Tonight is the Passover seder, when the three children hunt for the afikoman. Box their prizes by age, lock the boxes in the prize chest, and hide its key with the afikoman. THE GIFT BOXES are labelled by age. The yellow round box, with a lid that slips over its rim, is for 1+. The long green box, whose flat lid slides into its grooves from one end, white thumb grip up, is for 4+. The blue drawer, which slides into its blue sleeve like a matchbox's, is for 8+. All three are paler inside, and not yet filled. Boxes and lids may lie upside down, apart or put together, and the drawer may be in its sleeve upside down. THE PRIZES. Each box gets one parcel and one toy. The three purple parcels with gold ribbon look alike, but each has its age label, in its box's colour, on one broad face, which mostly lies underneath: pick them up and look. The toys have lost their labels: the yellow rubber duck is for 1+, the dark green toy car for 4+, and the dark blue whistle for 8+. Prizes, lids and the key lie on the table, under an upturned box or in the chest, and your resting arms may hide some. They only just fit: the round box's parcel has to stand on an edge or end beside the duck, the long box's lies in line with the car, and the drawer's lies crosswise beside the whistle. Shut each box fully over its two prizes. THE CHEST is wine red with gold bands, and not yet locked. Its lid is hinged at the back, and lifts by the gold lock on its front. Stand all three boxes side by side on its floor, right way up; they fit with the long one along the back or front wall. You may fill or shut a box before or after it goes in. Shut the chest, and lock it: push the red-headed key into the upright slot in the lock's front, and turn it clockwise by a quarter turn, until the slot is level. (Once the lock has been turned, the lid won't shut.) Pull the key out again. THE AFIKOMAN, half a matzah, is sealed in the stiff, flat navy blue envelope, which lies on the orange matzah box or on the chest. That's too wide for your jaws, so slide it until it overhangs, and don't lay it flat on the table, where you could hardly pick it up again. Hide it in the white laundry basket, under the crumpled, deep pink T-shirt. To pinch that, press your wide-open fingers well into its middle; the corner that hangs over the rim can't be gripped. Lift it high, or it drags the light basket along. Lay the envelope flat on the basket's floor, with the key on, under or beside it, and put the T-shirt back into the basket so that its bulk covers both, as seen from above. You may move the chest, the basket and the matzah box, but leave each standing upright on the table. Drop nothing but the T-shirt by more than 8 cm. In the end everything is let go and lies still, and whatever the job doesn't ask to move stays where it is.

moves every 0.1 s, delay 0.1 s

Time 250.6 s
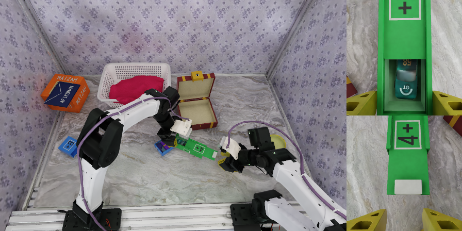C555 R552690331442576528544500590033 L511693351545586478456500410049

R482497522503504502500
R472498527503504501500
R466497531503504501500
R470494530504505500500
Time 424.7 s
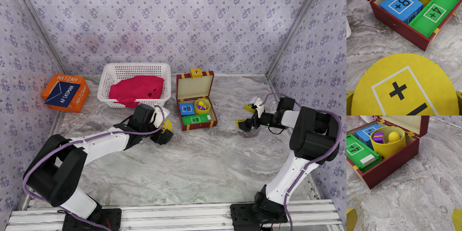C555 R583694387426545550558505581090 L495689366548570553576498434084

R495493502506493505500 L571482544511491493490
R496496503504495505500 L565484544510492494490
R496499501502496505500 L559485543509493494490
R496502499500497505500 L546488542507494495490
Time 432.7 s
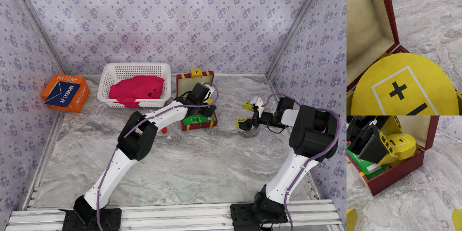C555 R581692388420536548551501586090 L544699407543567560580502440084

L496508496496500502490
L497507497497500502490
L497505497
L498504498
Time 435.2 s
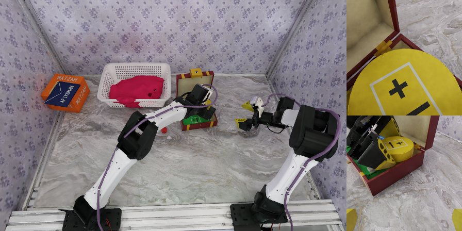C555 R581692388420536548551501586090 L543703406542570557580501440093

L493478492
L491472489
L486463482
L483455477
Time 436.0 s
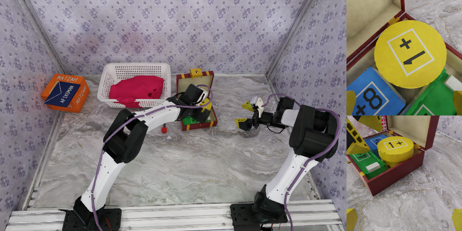C555 R581692388420536548551501586090 L534696396540574554580501440093

L505477499504501497500
L505480499503501498500
L505480499503501497500
L506478500504501497500
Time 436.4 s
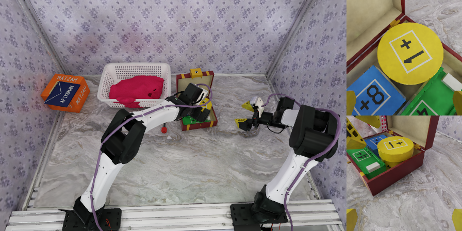C555 R581692388420536548551501586090 L534693395540573555580500440093

L506478500504501497500
L505480501504500497500
L504485502503500498500
L503492502
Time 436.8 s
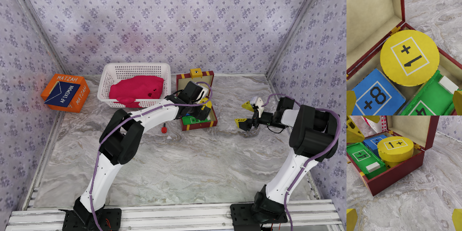C555 R581692388420536548551501586090 L534689395541572556580500440093

L503497502
L503498502
L503498502
L502499501
L502500501
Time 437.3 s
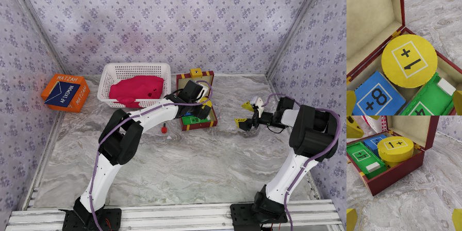C555 R581692388420536548551501586090 L534688396542571557580500440093

L501502500
L501502500
L501502500
L501502500
L501502500
L501502500
L500502500
L500502501
L500502501
L496492496498500502500
L491482490495500505500
L486457487494499505500
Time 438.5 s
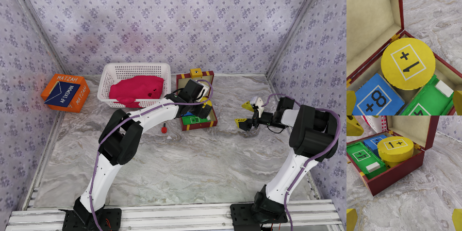C555 R581692388420536548551501586090 L535686396542570557580500440093

L482436484494498505500
L468421492497494503500
L454415500498490501500
R493498502485506496478 L431437514498483500500
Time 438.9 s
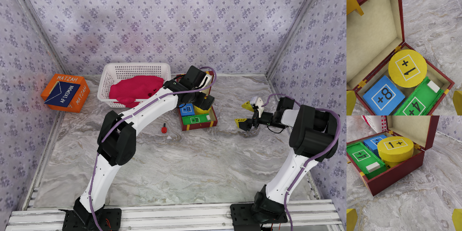C555 R581692388420536548551501586090 L534667395542571557580500440093

R485496504470512492478 L413461527497477500500
R470477512461519485488 L398491535494473503500
R462451522461525478500 L397507536493472503500
R459431530469531473500 L401516531491474503500
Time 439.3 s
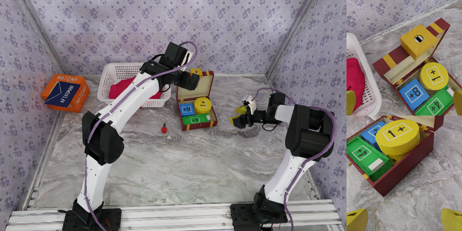C555 R575695387424551540556520580069 L516649403536567565588498453093

R461427530475538472500 L405516528492475502500
R465435526481544474500 L407510528494475501500
R468439524486548476500 L406508529495474501500
R468443526495548480500 L409515531495475500500
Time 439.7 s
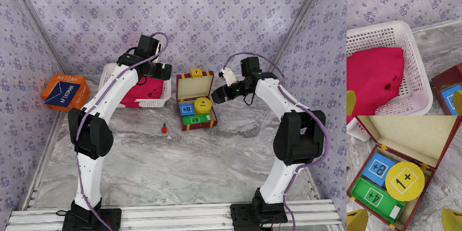C555 R551669399454579541580516558069 L483652416516571569598497480093

R467450528501547484500 L413522535497475500500
R472461523505537489500 L421542538496477500500
R477464521509527494500 L428562540494479500500
R497476513507518496500 L445565533493484500500
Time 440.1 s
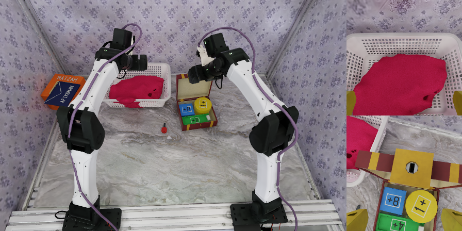C555 R530653407477582553595506531069 L457654425501570571600496503093

R510483509506513497500 L458555525494488500500
R515488506504510497500 L475532515498492500500
R512488507505507497500 L486515510500494500500
R510486508506506498500 L490508508501495500500
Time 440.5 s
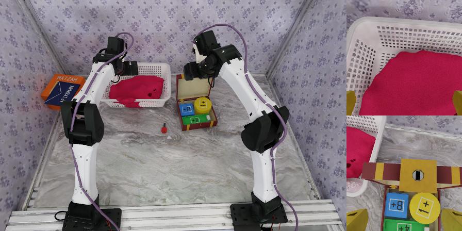C555 R529651408484582555597504523069 L446668431494575566599497512093

R509486508506505498500 L490509506500496500500
R507487508506504499500 L490512505499496500500
R505489506505503499500 L490514504499496501500
R503494505503502500500 L490514504498496501500
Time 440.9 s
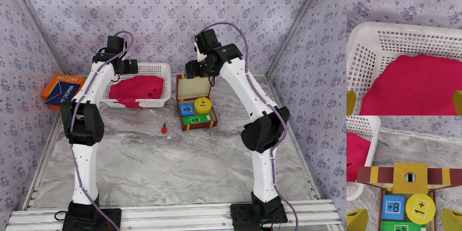C555 R530649409487581558598501519069 L446667432494574567599496513093

R501494504 L491513503498497501500
R500495503 L493510501
R500499502 L496503500
R500500502 L500498499
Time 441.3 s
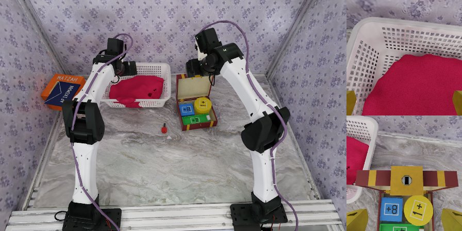C555 R531648410489580559598501518069 L444671433491575566599497516093

L501497499
L502498499
R498501500 L502498499
R498501500 L502498499
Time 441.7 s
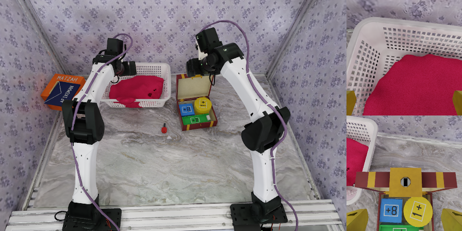C555 R531647410488579560598501518069 L443671433491575566599498516093

R499502500 L501498499
R499502499 L501498499
R499502499 L502498499
R499502499 L501498499
R499502499 L501498499
R497510509 L501498499
R496519520501499500500 L501498499
R495527526 L501498499
R495528528 L501498499
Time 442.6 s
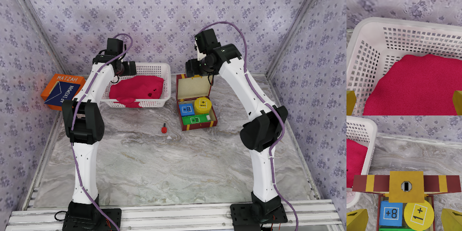C555 R531649412489579560598501518069 L443671433491575566599498516093

R496526522501499500500 L500498499
R497525517500499499500 L500498499
R497518510 L500498499
R498511506 L501498499
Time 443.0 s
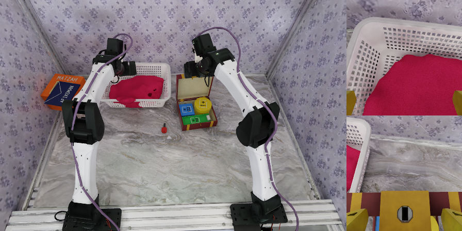C555 R530659419489579560599501516069 L443671433491575566599498516093

R499506503 L500498499
R499504502
R500505501499498499495
R500505501499498499495
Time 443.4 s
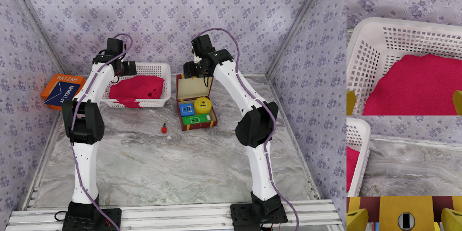C555 R529660420489579561599501516068 L443671433491575566599498516093

R500505501499498499495
R500504501499498499495
R499503500499499500495
R499500500500499500495
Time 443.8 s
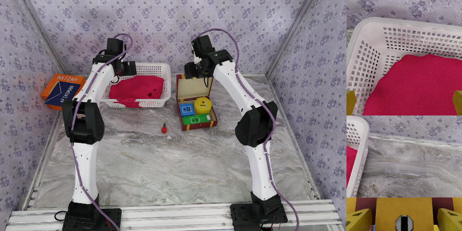C555 R530661420490579560599500517061 L443671433491575566599498516093

R499498499500499500495
R499497499500499501495
R499497499500500501495
R500497500500500501495
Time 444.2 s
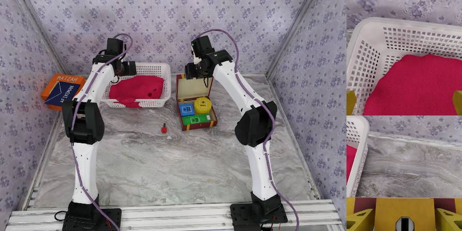C555 R530662420490580560598500518055 L443671433491575566599498516093

R501497500500500500495
R500497500500500500495
R500497500501500500495
R500499499500500500495
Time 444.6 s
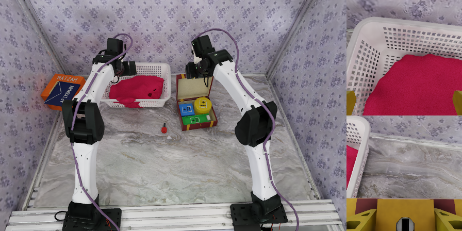C555 R529661421489579560598500518047 L443671433491575566599498516093

R500501498500500500495
R500501498500500500495
R500501498499500500495
R500501498499500500509
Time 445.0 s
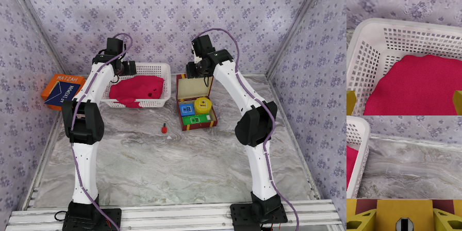C555 R529661421489579560598500518046 L443670433491575566599497516093

hold
hold
R500501498
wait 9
R500498494503500501500
R500495489506501502500
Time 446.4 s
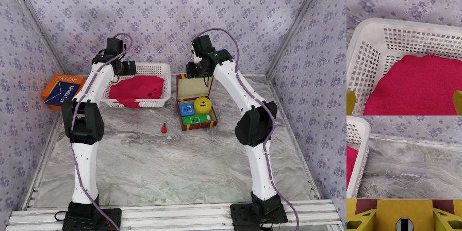C555 R529661421489579560598500518046 L443670433491575566599497516093

R502495479507501502500
R504495474507502501500
R505498469507502501500
R505498467509503502500
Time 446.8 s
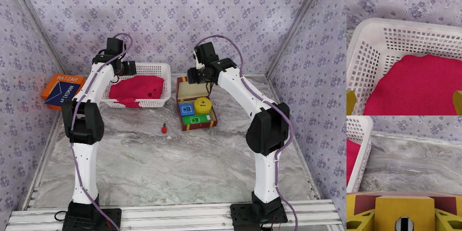C555 R531661415487576563598502519046 L443670433491575566599497516093

R505501466511503502500
R505502466512503503500
R504504469515503504500
R503505470517503505500
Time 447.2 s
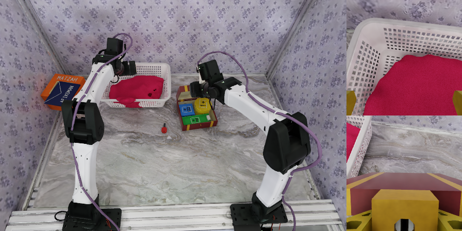C555 R533667400486572567598501519046 L443670433491575566599497516093

R503508472519504506500
R502509475521504506500
R501509480522504507500
R500508485523504508500
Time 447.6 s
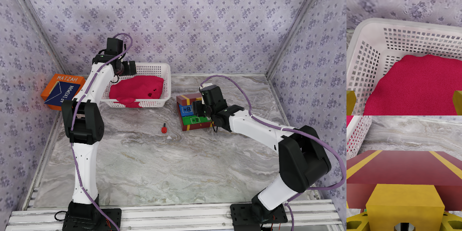C555 R536678386485566574598500520046 L443670433491575566599497516093

R498505491524503508500
R498503494524503508500
R497501497523503507500
R497504499521503506500
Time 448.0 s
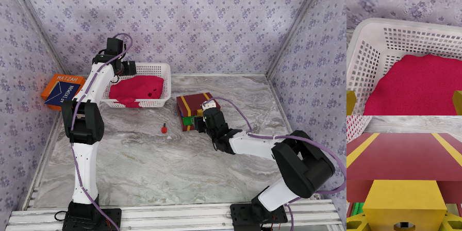C555 R537689379483555582598501520046 L443670433491575566599497516093

R497506500518503505500
R497507500515502504500
R497503502514502504500
R497499503514502504500
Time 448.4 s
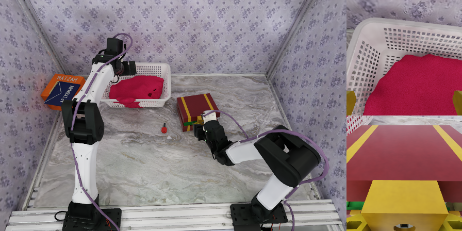C555 R538696377483546587598501519046 L443670433491575566599497516093

R497499503514502504500
R497499502513502504500
R498503501511502503500
R499507499509502501500
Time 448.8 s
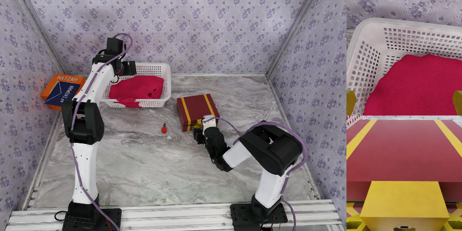C555 R538701377482540590598500519046 L443670433491575566599497516093

R499504499507502501500
R499498499506501501500
R499493499505501501500
R499493499504501501500
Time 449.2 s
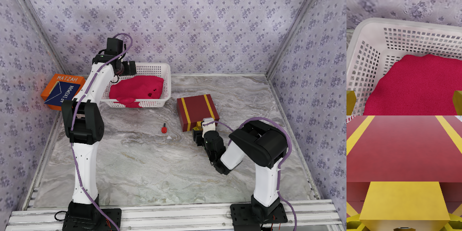C555 R538704376482538591598501519046 L443670433491575566599497516093

R499493499504501501500
R499493499504501501500
R499493499504501501500
R499494500504501501500
R500494501503501501500
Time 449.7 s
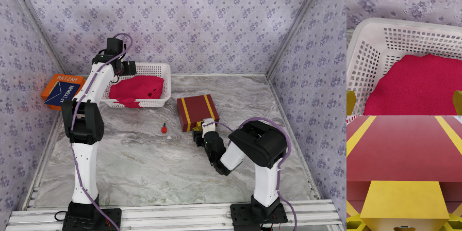C555 R538704376482537591598500519046 L443670433491575566599497516093

R500494502
R500495502
R500495502
R500495502
R500495502
R500495502
R500495502
R500495502
R500495502
R500495501502500501490
R500495499
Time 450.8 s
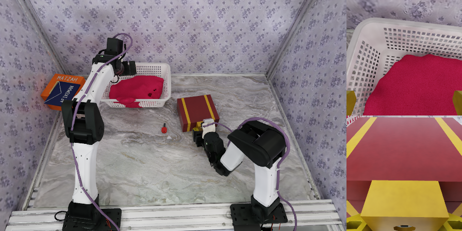C555 R538704376483536592598500519046 L443670433491575566599497516093

R500496499502500500521
R500496500502500500521
R500498500500500500515
R501505499
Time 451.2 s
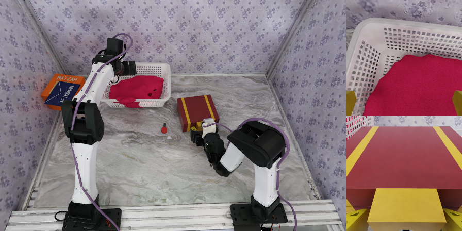C555 R537701376483532593598501518065 L443670433491575566599497516093

R501508498496499499500
R501508498496499499500
R501507498496499499500
R501507498496499499500
R503504489497500499500
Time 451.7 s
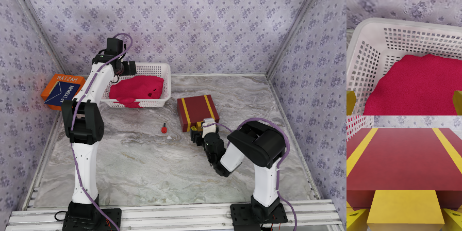C555 R538702376483532593598500518066 L443670433491575566599497516093

R505499480497501499500
R507494470
R506489464
R505489467500502502500
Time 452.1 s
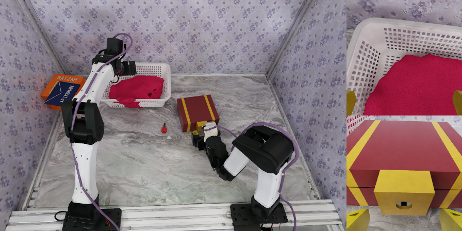C555 R539701370483535592598499519066 L443670433491575566599497516093

R505491473500502502500
R505496486500503501500
R505500494499504500500
R505503499499504500500
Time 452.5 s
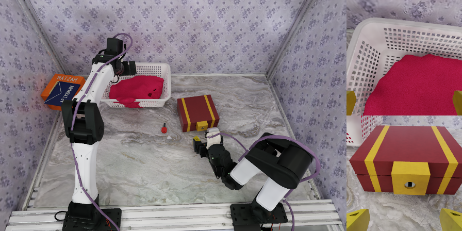C555 R539697361480534592598500521066 L443670433491575566599497516093

R504503499499503500500
R503501500
R503501500
R502501500
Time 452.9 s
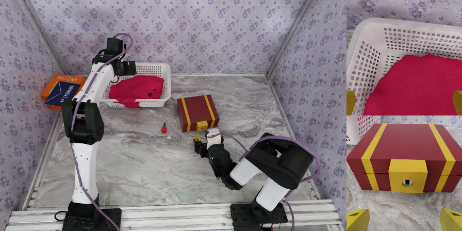C555 R540697361482534592598499520066 L443670433491575566599497516093

hold
hold
hold
hold
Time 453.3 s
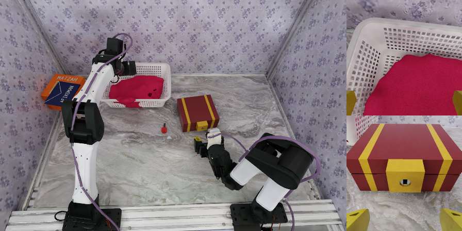C555 R540697361483534592598500518066 L443670433491575566599497516093

R502504499491499495460
R504507499482498491460
R500491506480497493464
R496480512479497495483
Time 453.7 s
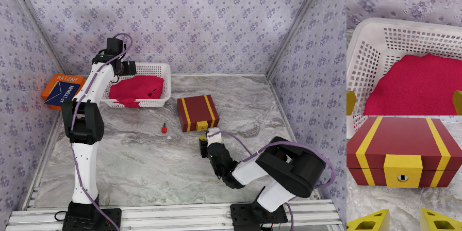C555 R541696360484541590598498518023 L443670433491575566599497516093

R495486521474497496492
R494496528470496496500
R494509528474497497500
R494520523480497498500
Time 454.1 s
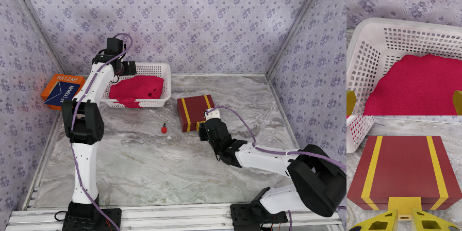C555 R538684372486553584599500517011 L443670433491575566599497516093

R495531509486497499500
R496527506492497500500
R497520504496498501500
R498519504497498502500
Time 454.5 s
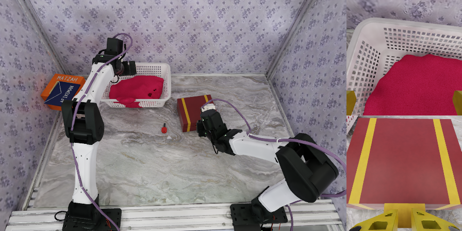C555 R538691374487564575598499518011 L443670433491575566599497516093

R498514504498499502500
R498510504
R498507504
R498507504
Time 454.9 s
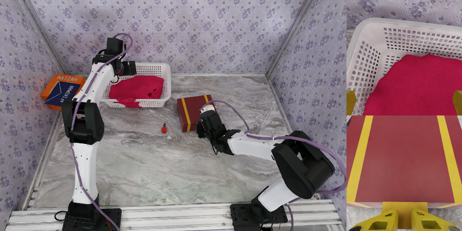C555 R538693374487566574598499518011 L443670433491575566599497516093

R500500497506500504500
R502493489512501505500
R505490475515501504500
R507488466515502503500
R505488467513500502500
